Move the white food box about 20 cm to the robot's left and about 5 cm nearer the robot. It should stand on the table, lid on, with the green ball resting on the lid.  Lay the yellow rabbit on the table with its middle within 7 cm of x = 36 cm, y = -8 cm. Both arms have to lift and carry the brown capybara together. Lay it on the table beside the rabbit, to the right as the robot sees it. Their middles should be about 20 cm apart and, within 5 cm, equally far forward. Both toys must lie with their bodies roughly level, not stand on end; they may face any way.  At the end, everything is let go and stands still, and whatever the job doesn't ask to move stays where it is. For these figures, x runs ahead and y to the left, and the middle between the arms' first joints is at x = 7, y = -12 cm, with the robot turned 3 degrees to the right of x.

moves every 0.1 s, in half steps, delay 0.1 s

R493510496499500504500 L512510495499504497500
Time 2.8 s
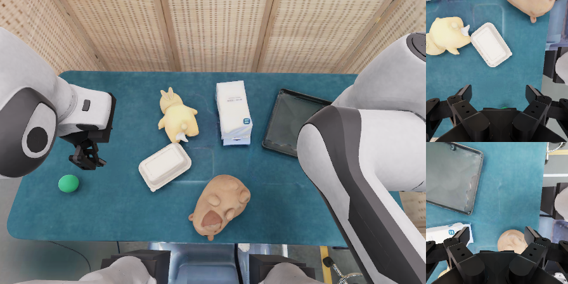C569 R562634290499600501494501400085e558551171 L437634296502600502498502400085e432551176

R486520491498498508500 L524520491499508496500
R472542483495498515500 L552544481498514493500
R462556480496498520500 L569558475497520489500
R451570474494496525500 L583572469496524486500
R448576473494494527500 L582574471496526486500
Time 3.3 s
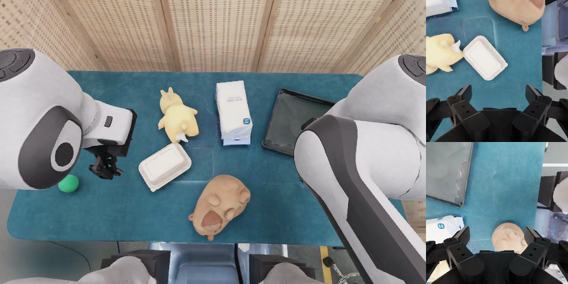C569 R554644285485599497496496400085e561550172 L450645290510599498484499401085e429550178

R444578470493496529500 L587576471496526486500
R446580473493496529500 L589574469496526486500
R448576473495496528500 L587574471496526486500
R451572476494496527500 L586574473496526486500
R459560479495496523500 L576566478496522486500
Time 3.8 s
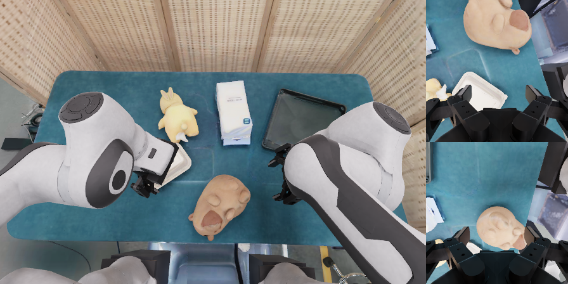C569 R542662278463592490502490401085e566548179 L470662283519598491462498408085e426547187

R464550482496498520500 L567556479497518489500
R474536490498498514500 L547538485499514491500
R478526491499498510500 L535528490498510493500
R489516496 L518514497499504496500
R494508498499500504500 L510508501
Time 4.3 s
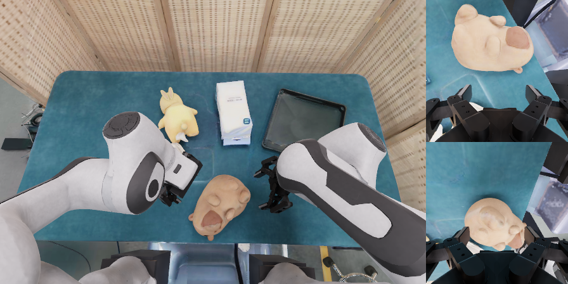C569 R535673274452586486506487401085e569545189 L483673278525596485449500414085e428544200

R498504499 L504502499
hold
hold
hold
hold
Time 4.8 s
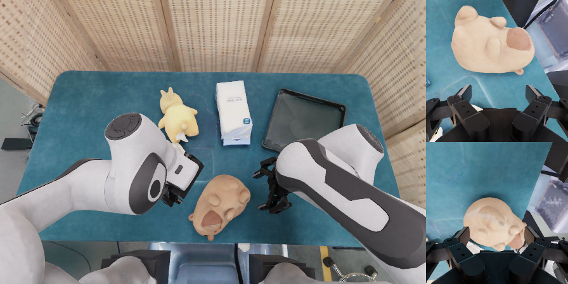C569 R534673274450586485506486401085e569544193 L484674278525596485449500414085e429543203

hold
R498516499 L502516501
R497534501 L502532501
R497560501 L504558499
R497572503 L506570500
R497576503 L506576500
R496574505502498501500 L506574502
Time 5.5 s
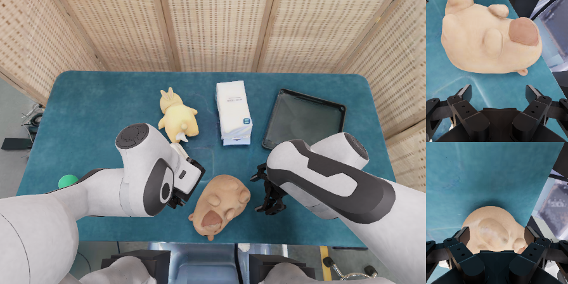C569 R534686273451586485506486401085e566543206 L485686277525596485449500414085e435543213

R496570507 L508568502
R496570505 L510568503
R492556506 L512554502
R488544505 L515542500
R479518506 L521516498
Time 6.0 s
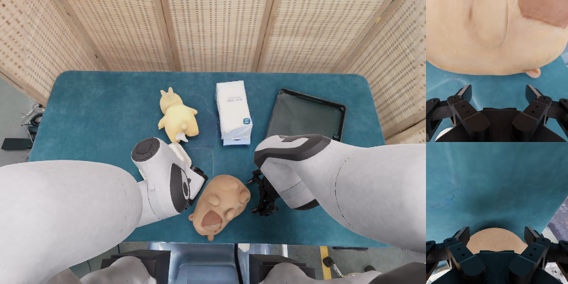C569 R533702274451586485507486401085e555546229 L486702277525596485449500414085e448546230

R476506503 L524506497
R480498502 L520498498
R487498502 L515500500
R491500501 L509500499
R489500501 L513500500
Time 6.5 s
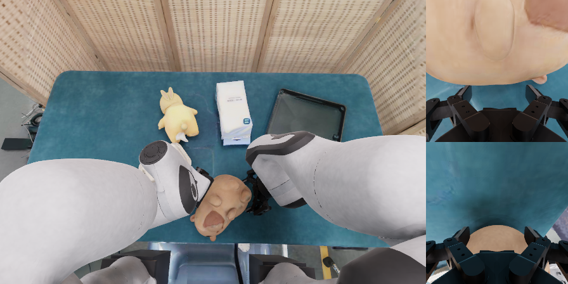C569 R528704275450586485507487401085e552547233 L490704276525596485449500414085e451547232

R487500500 L513500498
R485500500 L515500498
R489500501 L510500501
R492500500 L510498503
R494486498 L508486502
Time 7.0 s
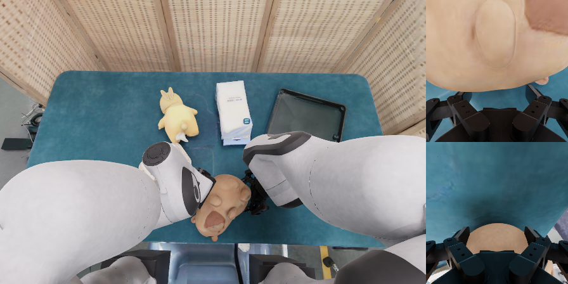C569 R527704275451586485507487401085e552547231 L492704275525596485449500414085e451547231

R494472498 L508472502
R495450496 L506450500
R497440497 L503440499
R497436495 L503436499
R497438497 L501438498
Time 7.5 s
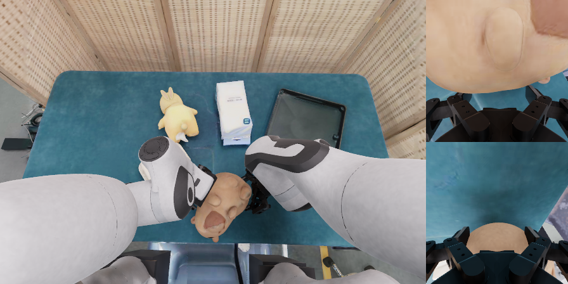C569 R527695275451586486507487401085e558544222 L492695276525596486449501414085e444544224

R499454496 L503454499
R499468497 L501468498
R499488496 L503488499
R497494497 L501494498
hold
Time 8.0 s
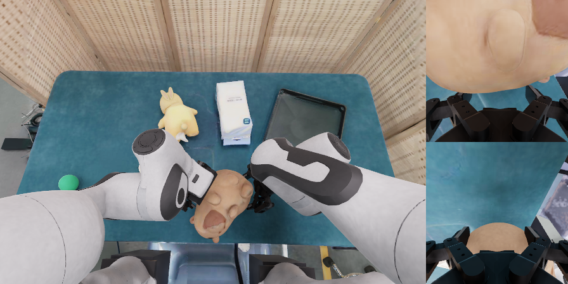C569 R527687275450586485507487401085e564543210 L492687276525596486449500414085e437543216

hold
L502496501
L503496499
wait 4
R515500513500496500500 L518500508498496499500
R528500524500494500500 L538500514498494499500
